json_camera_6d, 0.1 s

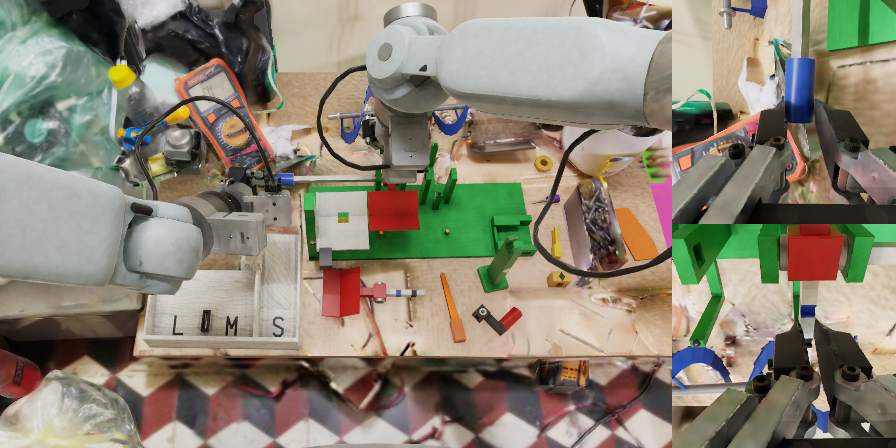R 83 -109 901, 0 19 98, -100 2 0, 8. L -94 -65 883, 32 -32 89, 2 94 33, 18. Camera 844, -1 -44 -90
{"right": {"position": [0.083, -0.109, 0.901], "rotation": [0.025, 0.981, -0.192, -1.000, 0.025, -0.001], "gripper": 0.008}, "left": {"position": [-0.094, -0.065, 0.883], "rotation": [0.947, 0.090, -0.309, 0.017, 0.945, 0.328], "gripper": 0.018}}

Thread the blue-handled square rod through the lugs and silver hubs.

{"right": {"position": [0.083, -0.109, 0.901], "rotation": [0.026, 0.981, -0.191, -1.000, 0.026, -0.002], "gripper": 0.000}, "left": {"position": [-0.085, -0.064, 0.882], "rotation": [0.945, 0.090, -0.314, 0.019, 0.945, 0.326], "gripper": 0.011}}
